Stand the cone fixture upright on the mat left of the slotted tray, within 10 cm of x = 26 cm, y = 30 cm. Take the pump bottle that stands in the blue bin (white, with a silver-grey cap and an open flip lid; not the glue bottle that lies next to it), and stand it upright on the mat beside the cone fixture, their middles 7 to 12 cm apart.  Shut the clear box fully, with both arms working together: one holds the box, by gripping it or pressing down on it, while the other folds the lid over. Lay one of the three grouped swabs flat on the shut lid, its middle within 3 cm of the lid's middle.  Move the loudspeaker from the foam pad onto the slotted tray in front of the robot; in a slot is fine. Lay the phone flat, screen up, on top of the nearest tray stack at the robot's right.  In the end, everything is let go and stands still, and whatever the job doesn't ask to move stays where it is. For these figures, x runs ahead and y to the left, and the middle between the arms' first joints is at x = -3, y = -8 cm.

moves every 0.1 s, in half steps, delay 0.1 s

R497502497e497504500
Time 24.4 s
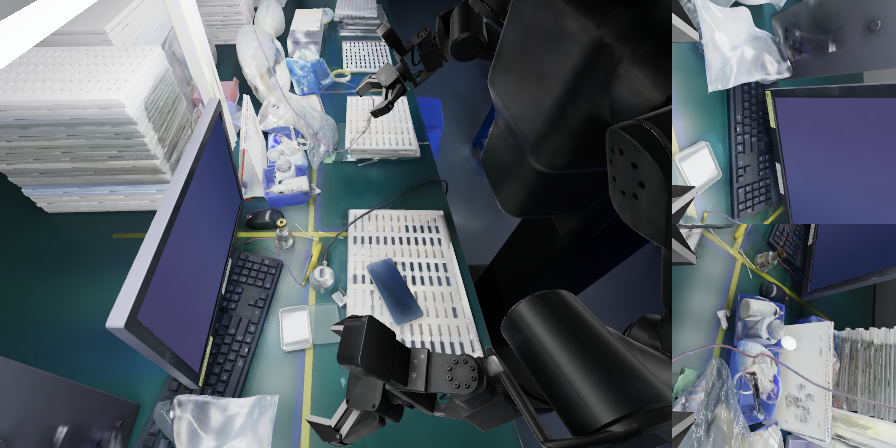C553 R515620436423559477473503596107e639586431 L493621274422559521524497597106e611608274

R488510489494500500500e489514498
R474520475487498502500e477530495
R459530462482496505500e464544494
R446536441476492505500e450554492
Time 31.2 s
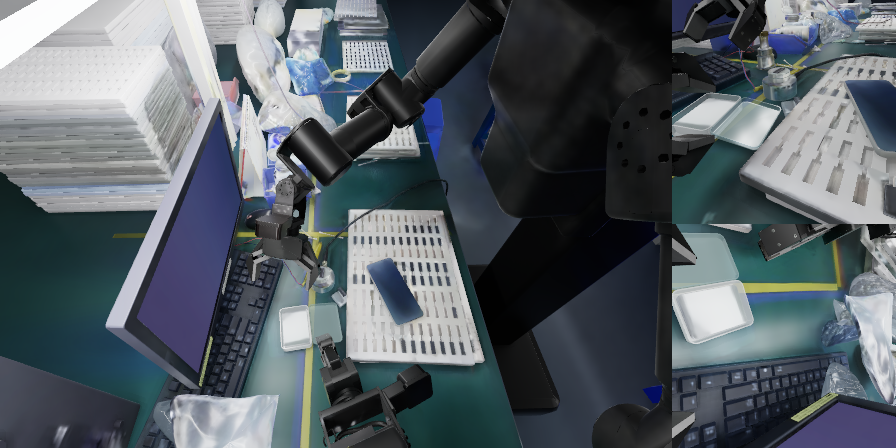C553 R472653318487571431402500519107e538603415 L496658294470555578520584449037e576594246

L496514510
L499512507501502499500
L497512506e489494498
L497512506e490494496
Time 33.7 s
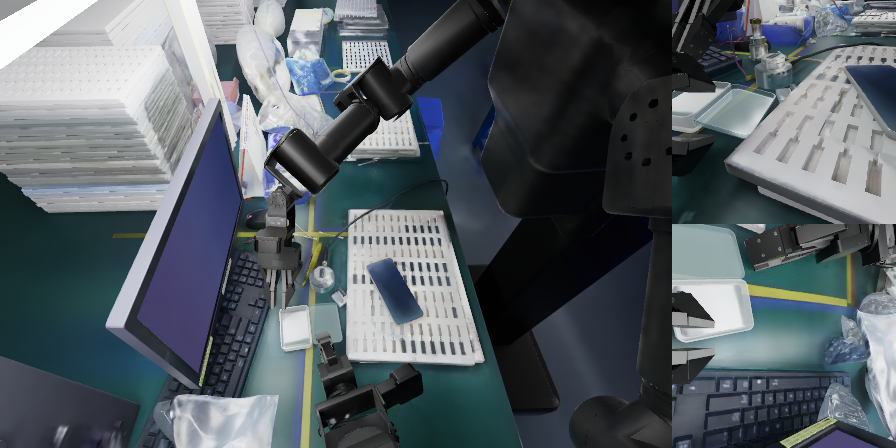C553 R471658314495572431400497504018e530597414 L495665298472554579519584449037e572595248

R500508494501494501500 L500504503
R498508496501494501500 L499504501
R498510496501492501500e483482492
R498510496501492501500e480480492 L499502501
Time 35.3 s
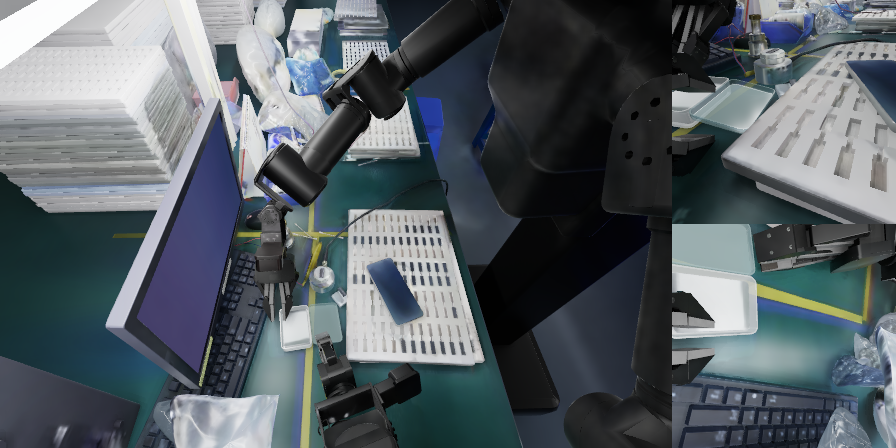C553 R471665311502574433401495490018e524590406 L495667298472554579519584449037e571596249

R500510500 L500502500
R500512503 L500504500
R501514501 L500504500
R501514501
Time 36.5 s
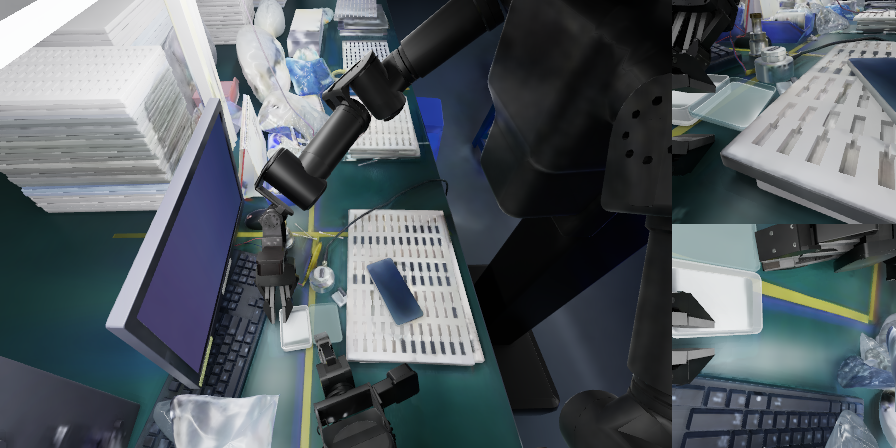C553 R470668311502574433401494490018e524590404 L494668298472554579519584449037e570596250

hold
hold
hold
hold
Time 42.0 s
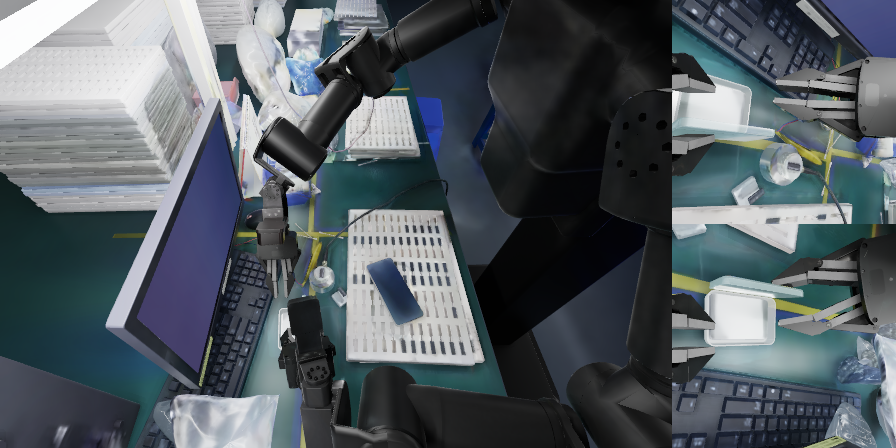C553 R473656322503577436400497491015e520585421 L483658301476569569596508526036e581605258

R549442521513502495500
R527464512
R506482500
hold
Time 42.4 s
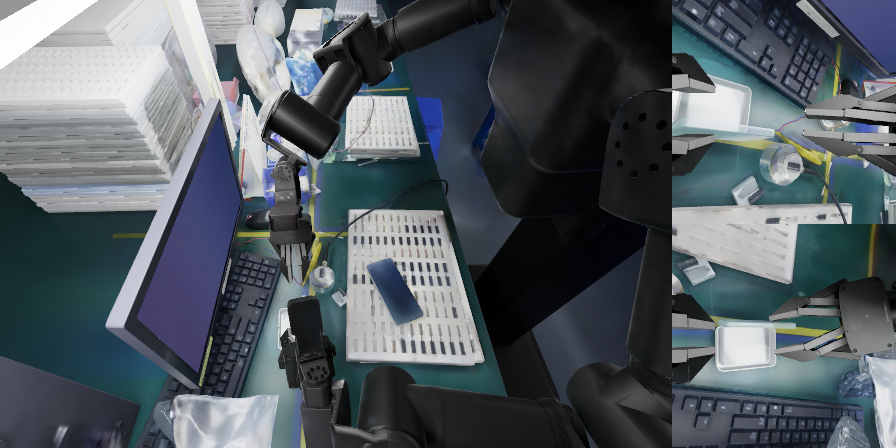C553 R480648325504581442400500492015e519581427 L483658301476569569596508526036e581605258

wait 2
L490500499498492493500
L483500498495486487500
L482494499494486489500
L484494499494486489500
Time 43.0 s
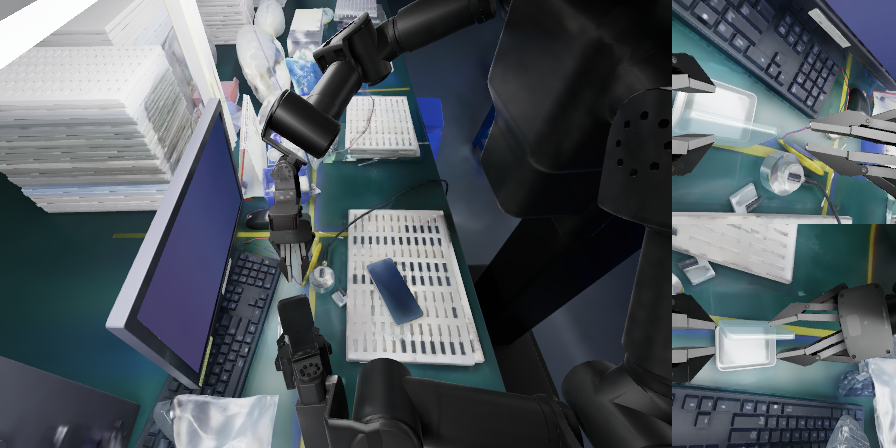C553 R480648325504581442400500492015e519581427 L481659300475572565594503533036e580605259

L492484488498492493500
L498474476
L509468461496496499500
L520464458494490497500
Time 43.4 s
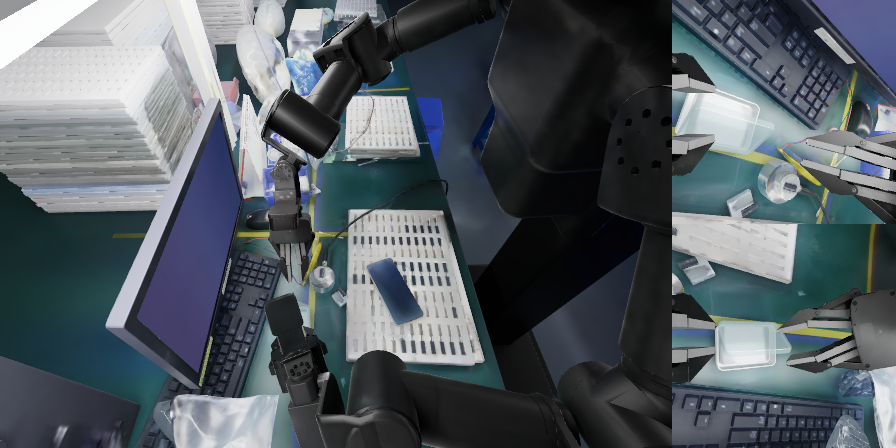C553 R480648325504581442400500492015e519581427 L480655297475574562593500538036e579604258

L532454459490482496500
L541448456487476493500
L525466476491488497500
L507488493
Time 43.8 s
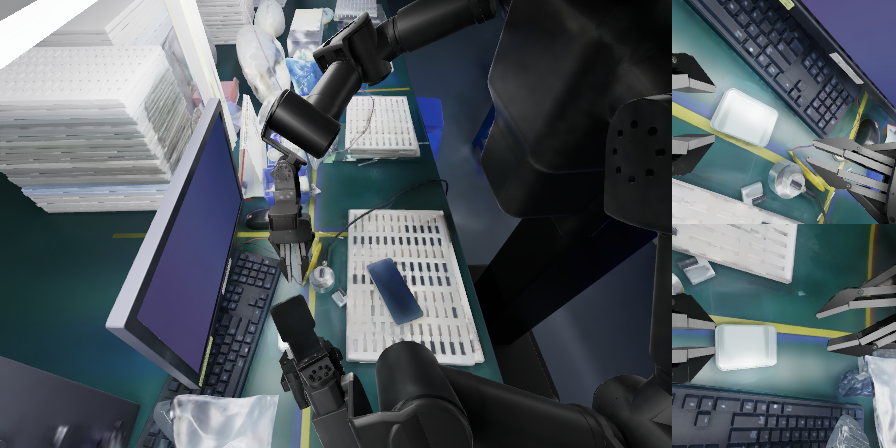C553 R480648325504581442400500492015e519581427 L486647289470579553587500549036e586602254

hold
hold
R524506492500496500500e500500497
R584518474508488500500e500502489
R662536467518478501500e496502475
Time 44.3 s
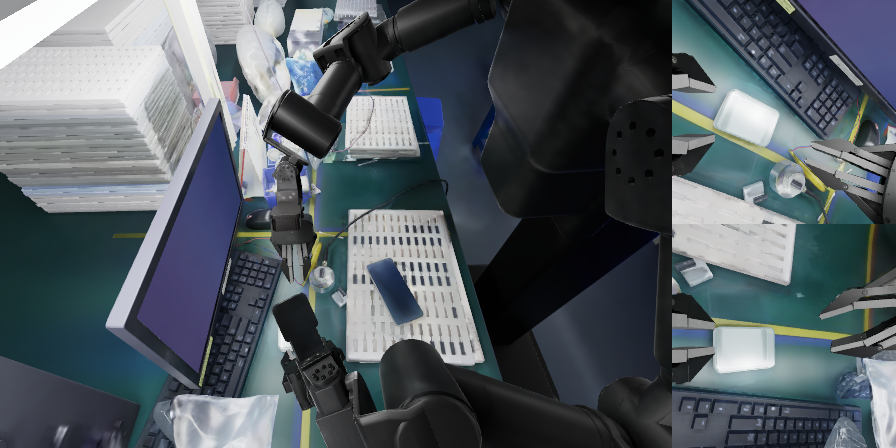C553 R483648324505582443400499491015e518581427 L486646289470580553587500549036e586601253

R718542477524468503500e495502468
R727544512528462505500e496502469
R694534535524462506500e498502473
R626520535517474505500e498500482
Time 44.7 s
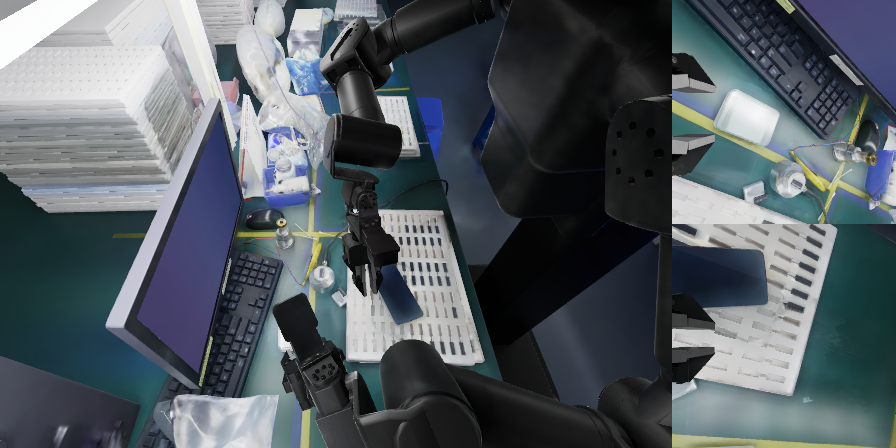C553 R518655322511590457403500474015e518582422 L486646289470580553587500549036e586601253

R553508519507488501500e498500493
R511502502
hold
R504502501
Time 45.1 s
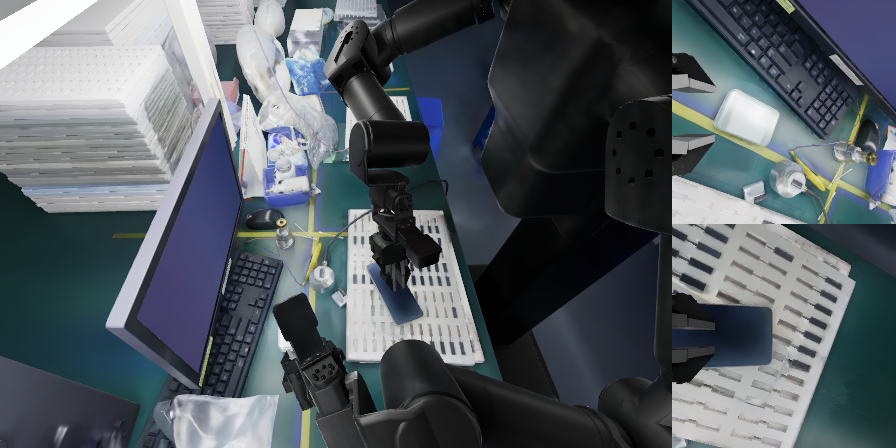C553 R534658326514593465407500464015e518582420 L486646289470580553587500549036e586601253

R503502503
hold
hold
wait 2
R501508499500500500540
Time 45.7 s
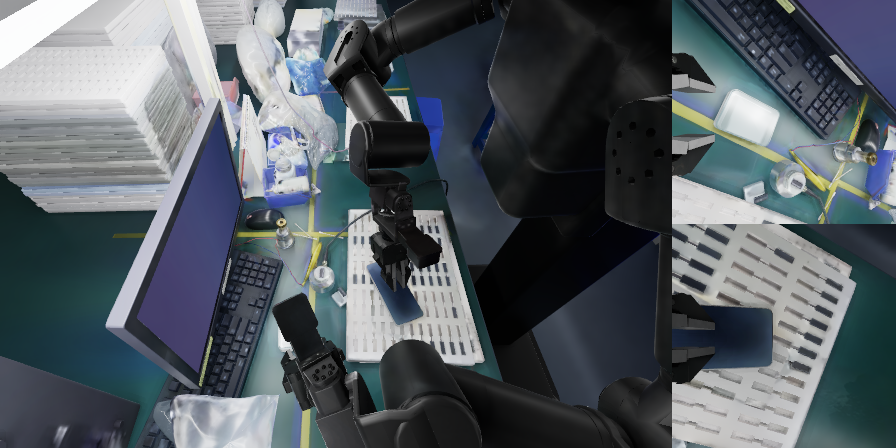C553 R534658326514593465407500463015e518582420 L486646289470580553587500549036e586601253

R501514499500500500540
R503518500500500500540
R504518498500500500540
R504518498500502500531
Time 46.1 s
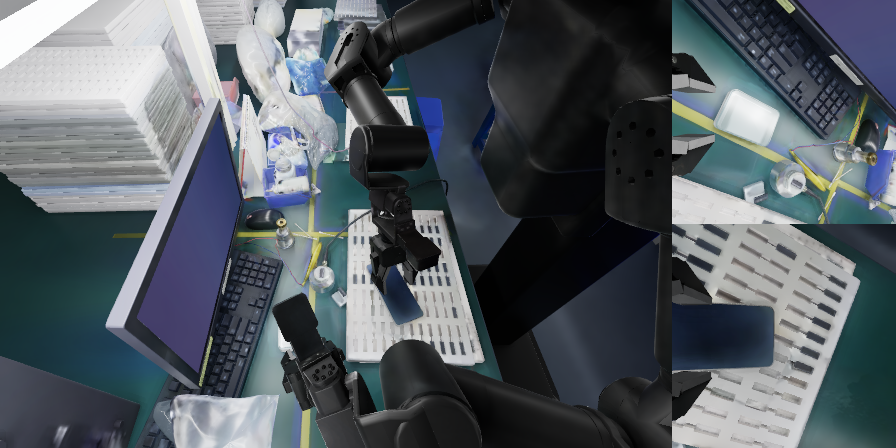C553 R534660326514593465407500463064e518582420 L486646289470580553587500549036e586601253

R503518500500502500517
R503520500500500500505
R503520500
R503514500
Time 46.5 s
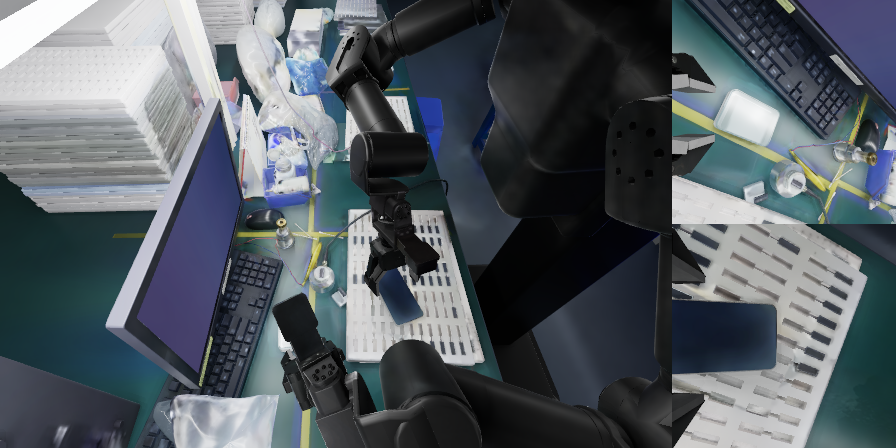C553 R534664326513593465407499464088e519584420 L486646289470580553587500549036e586601253

R503510500
R501510499
R504512498e510514498
R504512498e511516500
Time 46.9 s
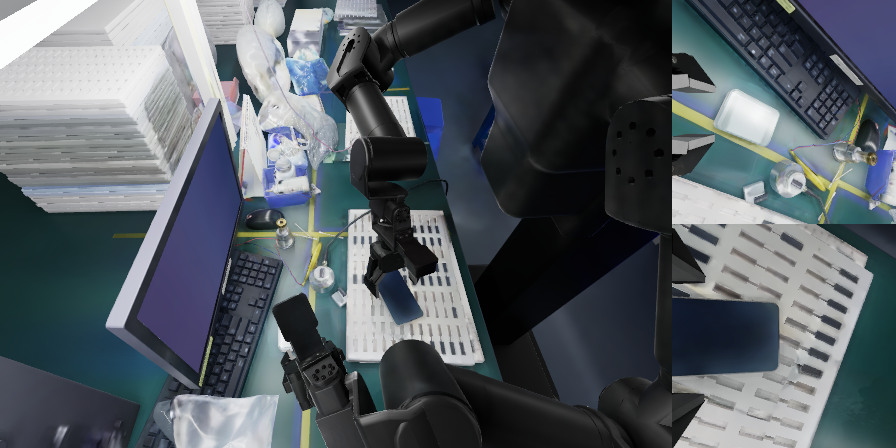C553 R534666326513593465407499464088e519584419 L486646289470580553587500549036e586601253

R504510498
R499508499
hold
hold
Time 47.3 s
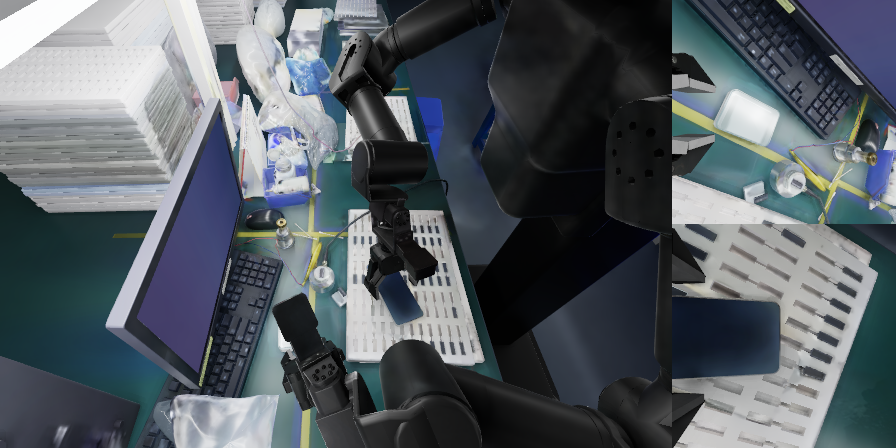C553 R534668326513593465407499464088e521586419 L486646289470580553587500549036e586601253

hold
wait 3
R500500500500500500460
R500500500500500500460
R500500500500500500460
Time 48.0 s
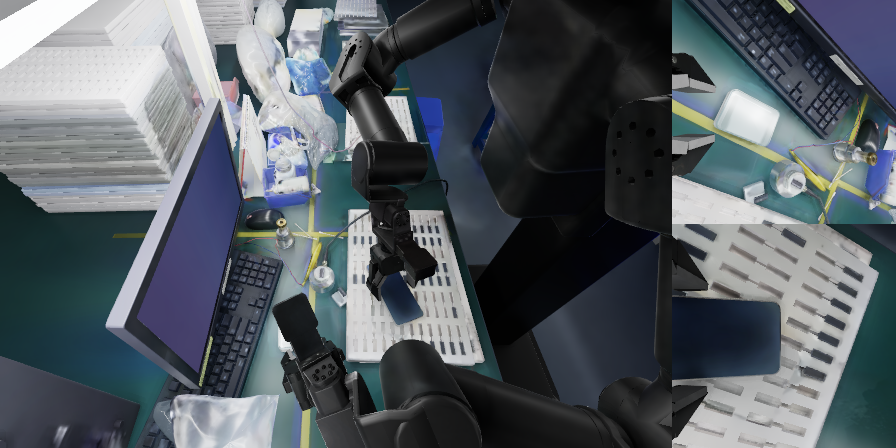C553 R534668326513593465407500464074e521586419 L486646289470580553587500549036e586601253

R501500501500500500460
R501500501500500500460
R500500500500500500460
R500476503
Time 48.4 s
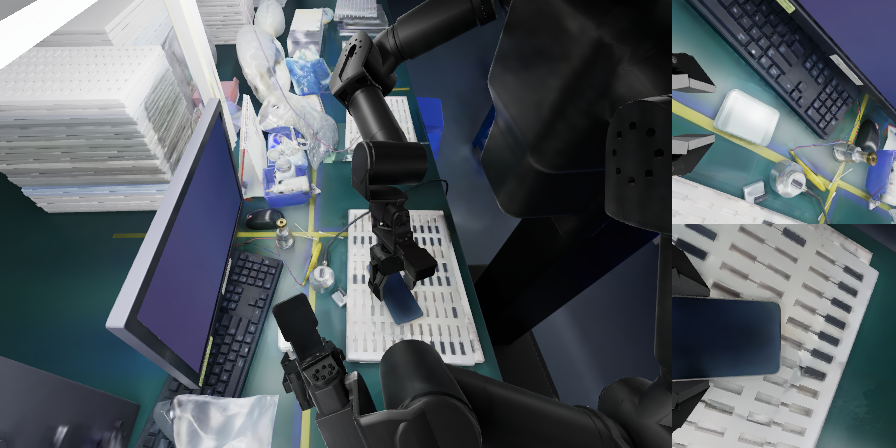C553 R534668326513593465407500464069e521586420 L486646289470580553587500549036e586601253

R500452506
R488442513499506501490
R481444526499512501490
R478446553499518501490
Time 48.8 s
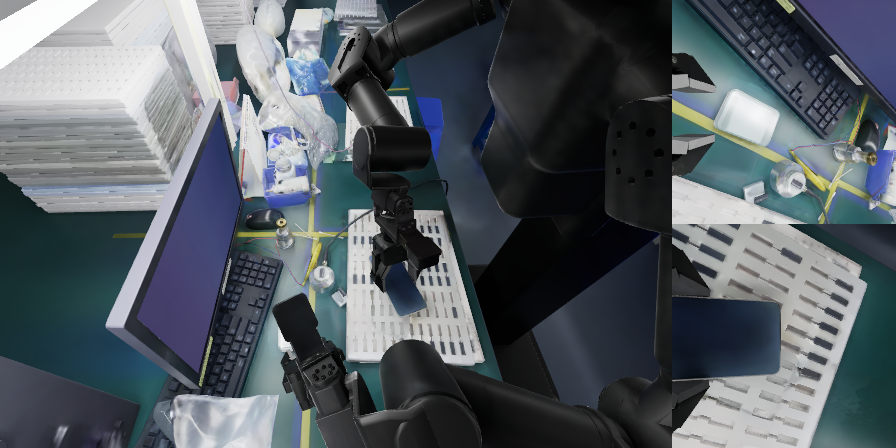C553 R535660330513593466406501466069e520585423 L486646289470580553587500549036e586601253

R478442570496520502490
R476438582499522501490
R475436583499524501490
R473434582496524502490e523470587
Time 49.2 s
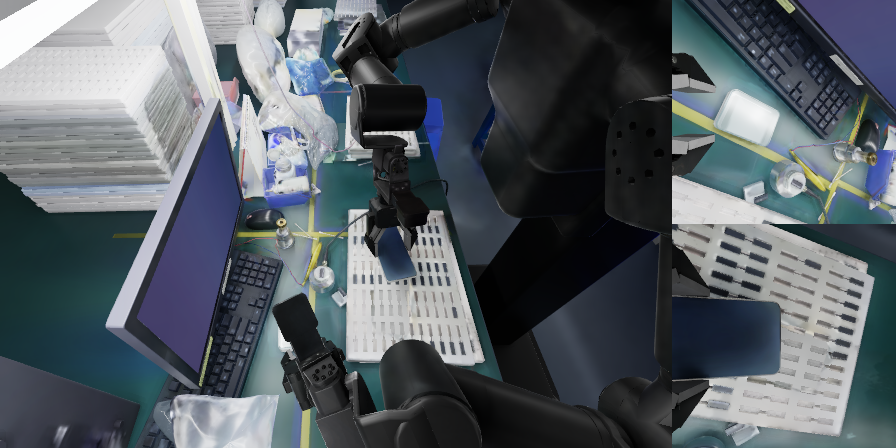C553 R531649345508593465402501480069e524583438 L486646289470580553587500549036e586601253

R473436584499524501490e522456588
R463434586499524504490
R465434585499524504490
R469438589499526504490
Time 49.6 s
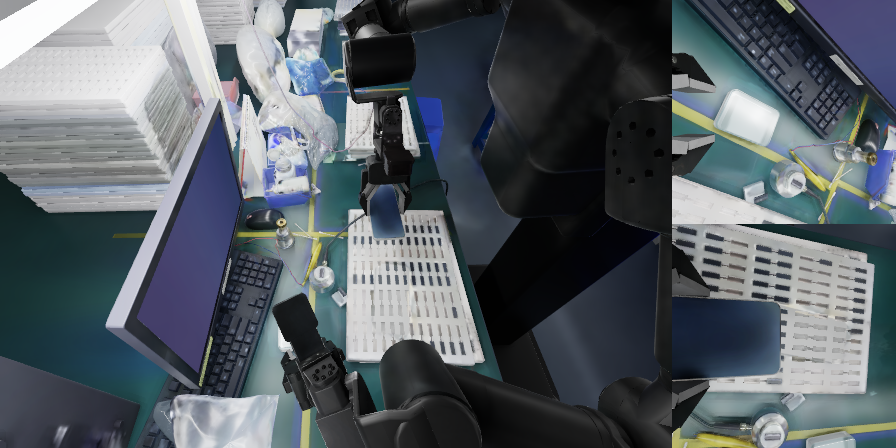C553 R528637363503593463400502496069e530576456 L486646289470580553587500549036e586601253

R469438586499524504490e543418586
R472442580500522503490e541406579
R467446576500520506490
R480470545500512506490
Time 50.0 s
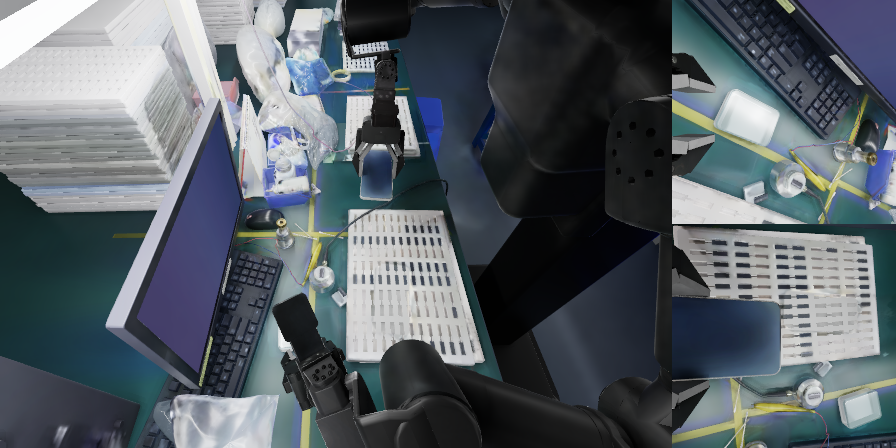C553 R524626380497593463401502512069e538563471 L486646289470580553587500549036e586601253

R489488515
R496496499
R496496499
R496496499
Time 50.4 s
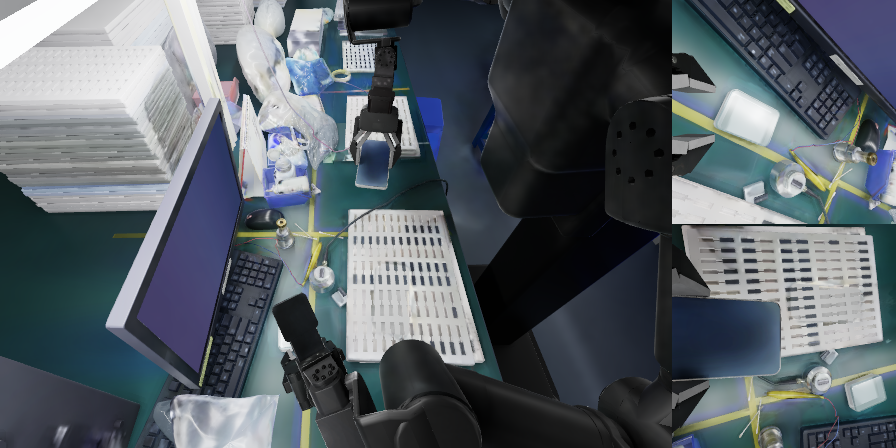C553 R522624384495593463401501516069e542559475 L486646289470580553587500549036e586601253

R493496499
R496496499
hold
hold
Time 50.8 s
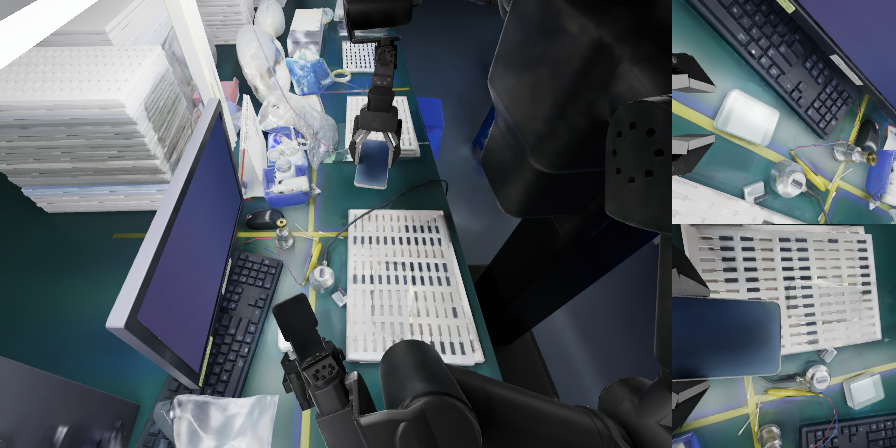C553 R522623383494593463401500516069e542559475 L486646289470580553587500549036e586601253

hold
R496502502500502500490e501498501
R488508508499506499490e512494508
R477516519497514497490e525488518
R467524535494520497490e541482527
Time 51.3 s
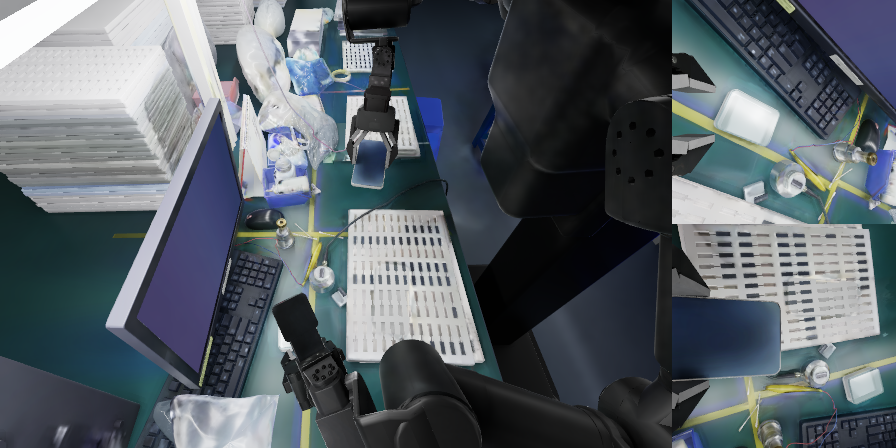C553 R520624384493592462402500519069e544558476 L486646289470580553587500549036e586601253

R461532551494524497490e554476533
R460538569496526499490e564470535
R459540585496524502490e573466536
R463540605496524504490e583460534
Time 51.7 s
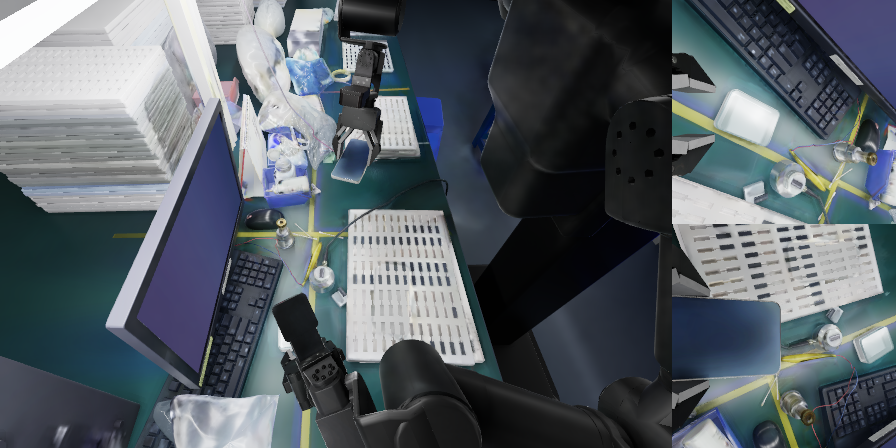C553 R510629395485590460406500534069e555553482 L486646289470580553587500549036e586601253

R475542621496522504490e593456529
R494542636499518504490e597454522
R518538645503514503490e601452515
R544536647504508501490e604452506
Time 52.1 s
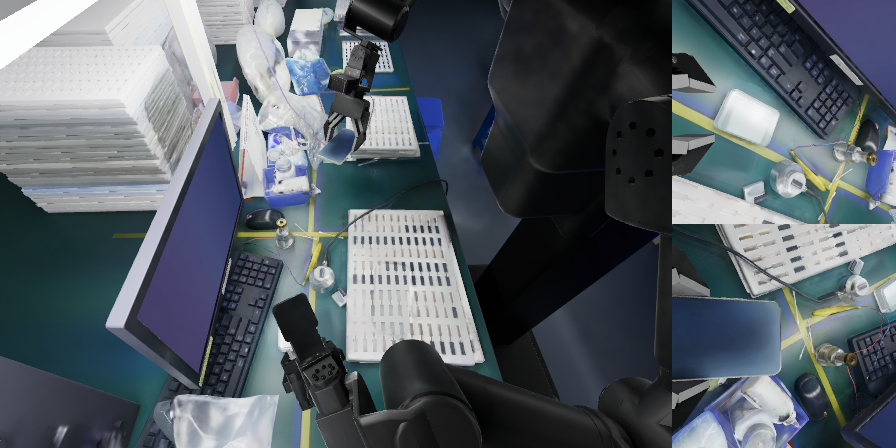C553 R504636419475588460411495546069e573544488 L486646289470580553587500549036e586601253

R565528642506504500490e603452498
R590524633508500497490e600454489
R608520616507496496490e596456482
R620516598505496491490e587460477
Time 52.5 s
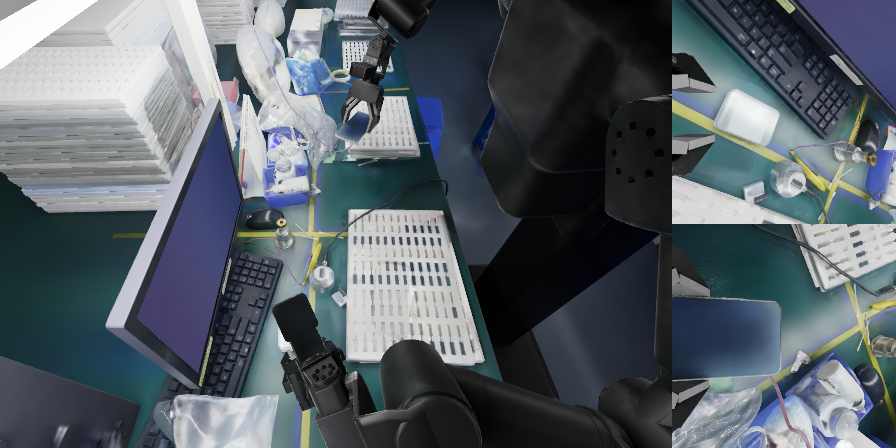C553 R518641446474589464411492545069e593534487 L486646289470580553587500549036e586601253

R623512579505494488490e576464475
R618510561504494487490e563470474
R603508544501494487490e552476477
R580504528501496490490e537484480
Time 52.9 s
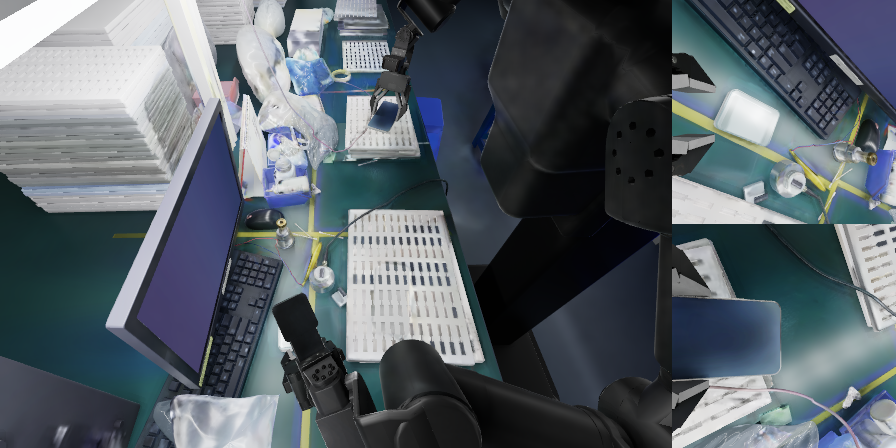C553 R541643461482592465408497540069e608528482 L486646289470580553587500549036e586601253

R549502515e524490486
R523500505e510496495
R508502500
R506502500
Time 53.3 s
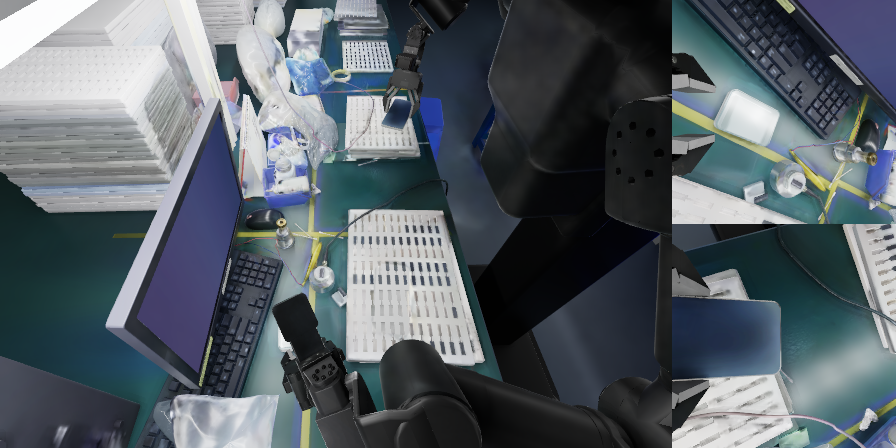C553 R549643464485593466408499539069e612525480 L486646289470580553587500549036e586601253

R506502500
R506502500
R506502500
hold
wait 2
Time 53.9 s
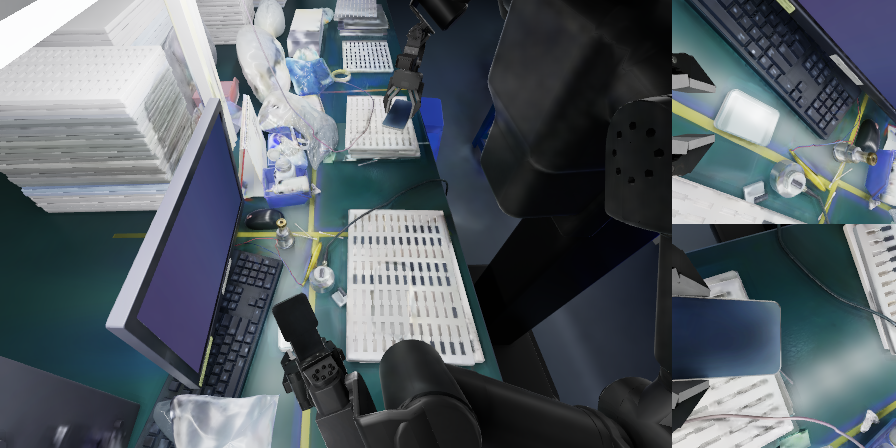C553 R549643464485593466408500539069e612526480 L486646289470580553587500549036e586601253

hold
R501524517
R498544531
R498538526
R498532517
R498534514
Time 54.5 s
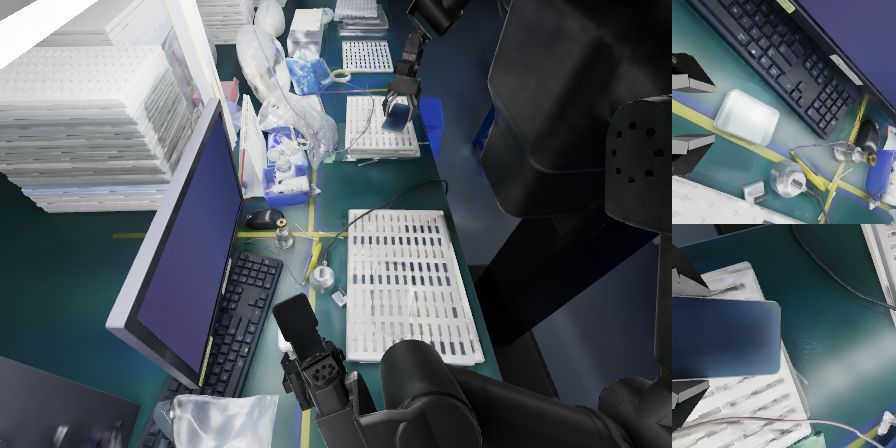C553 R549650469485593466408500539069e608529482 L486646289470580553587500549036e586601253

R498532514
R498526511
R497522506
R499518501
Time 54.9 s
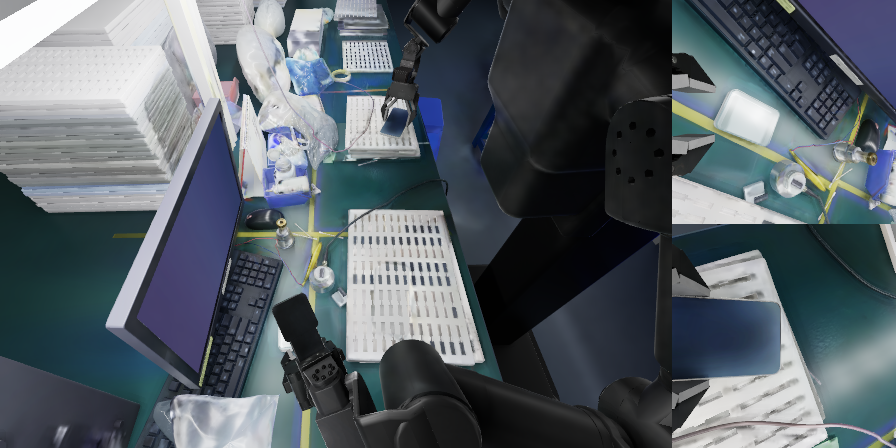C553 R549656471485593466408500539069e604533484 L486646289470580553587500549036e586601253

R497514500
R497512500
R496510499
R497510500
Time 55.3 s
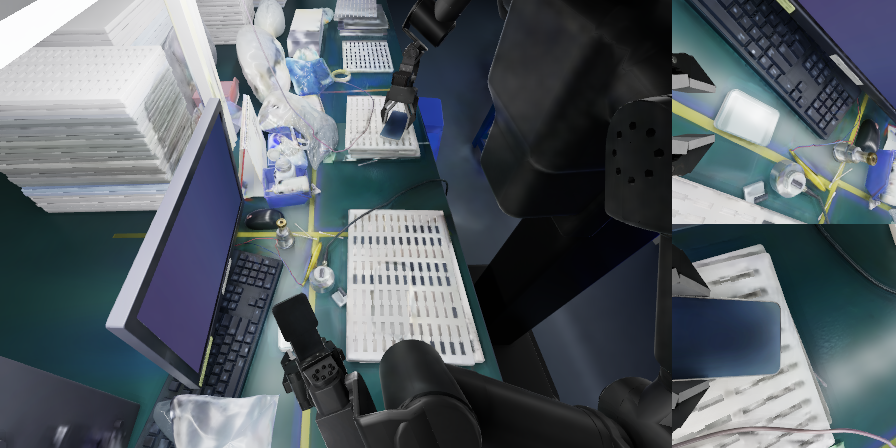C553 R550658472485593466408500539069e602534485 L486646289470580553587500549036e586601253

R497510500
R497510500
R496504499
R496500499
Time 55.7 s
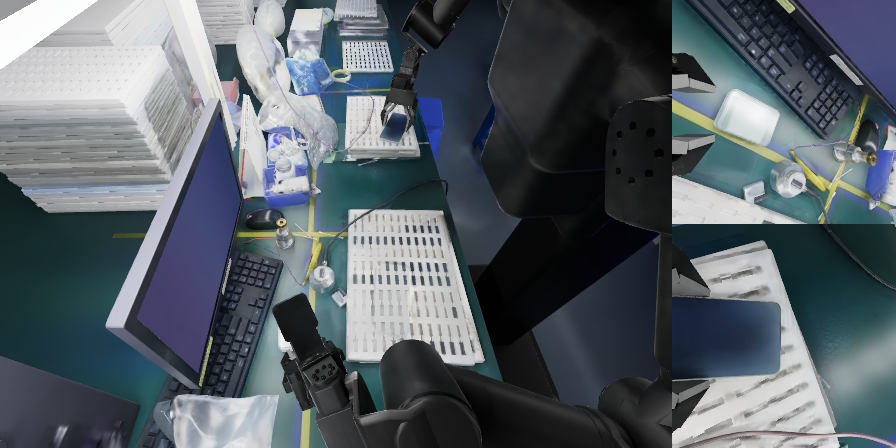C553 R550660472486593466408500539069e601535485 L486646289470580553587500549036e586601253

hold
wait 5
R499500499500500500514
R500500500500500500513
R500500500500500500511
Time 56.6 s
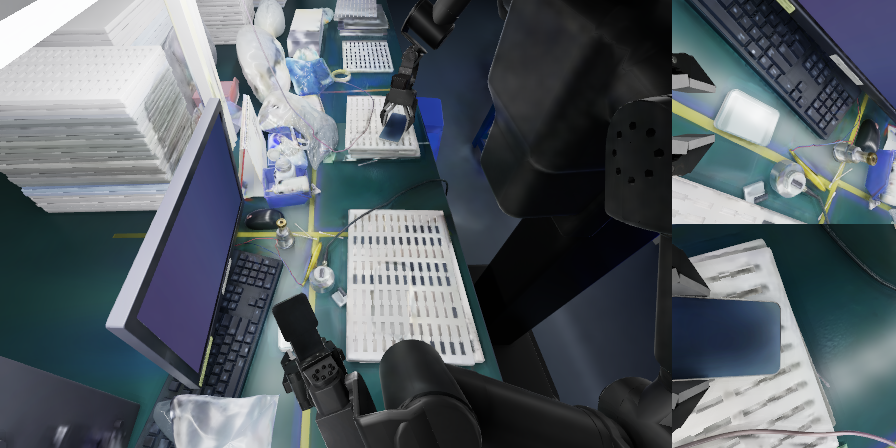C553 R549660472485593466408500539074e601536486 L486646289470580553587500549036e586601253

hold
hold
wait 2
R500476497
R498450493
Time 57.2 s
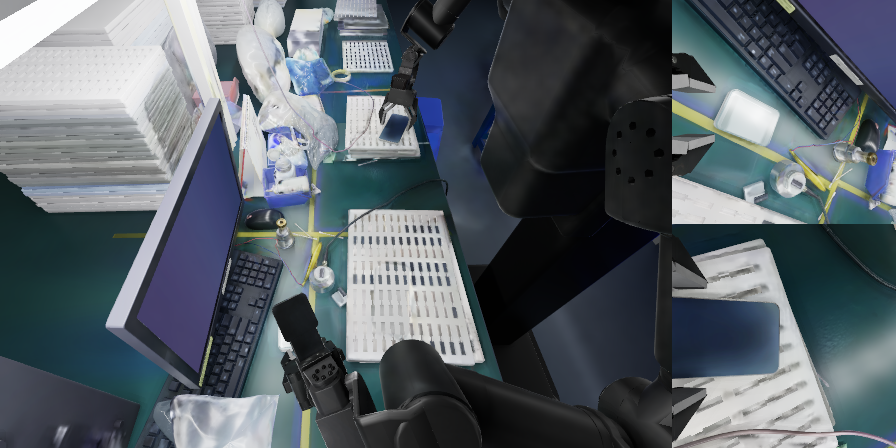C553 R549660471485593466408500539081e602535485 L486646289470580553587500549036e586601253

R491444481499504501500
R485450464496510502500
R475446436493516504500
R467440418492520506500
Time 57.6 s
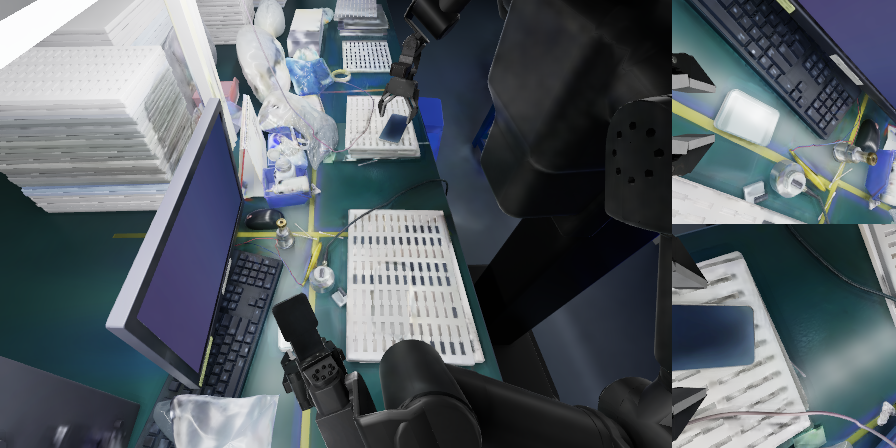C553 R546649466483592465410500544081e608530482 L486646289470580553587500549036e586601253

R463438408490520507500
R461436407490520507500
R461434407490522507500
R460434405490522507500
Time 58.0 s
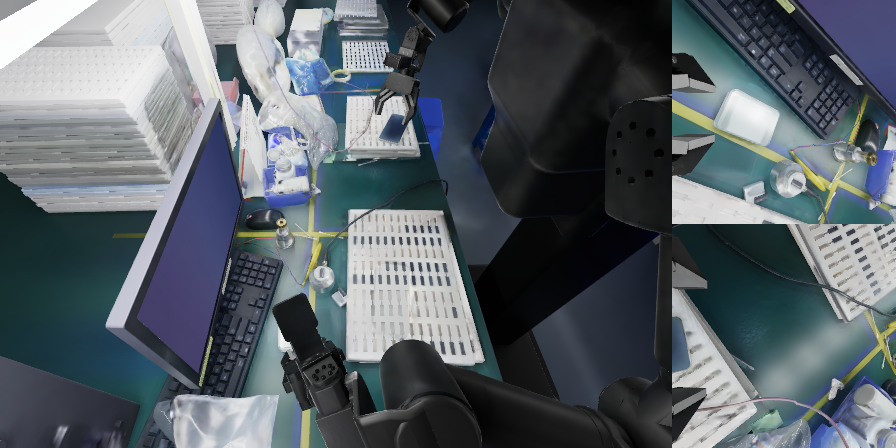C553 R539637448473589462419500558081e614527479 L486646289470580553587500549036e586601253

R463440414492518509500
R466444422493516507500
R480466457496508504500
R491486486
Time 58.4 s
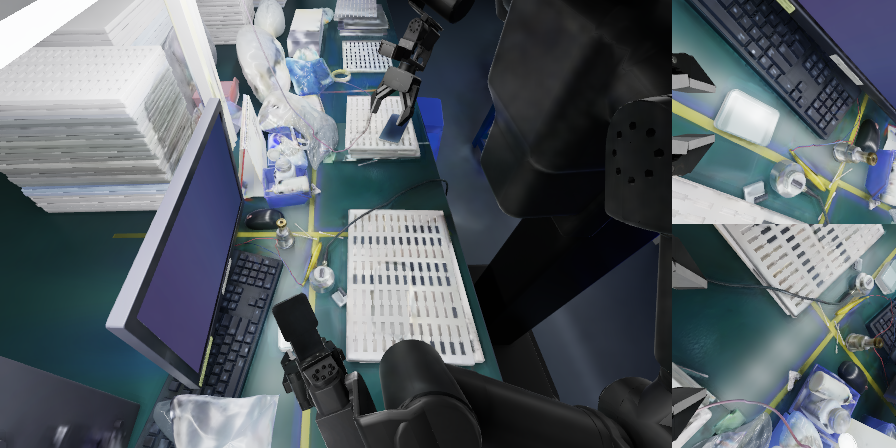C553 R533626432464585462427501569081e617528478 L486646289470580553587500549036e586601253

hold
hold
hold
L509506519496492496485
L517514540490484490485
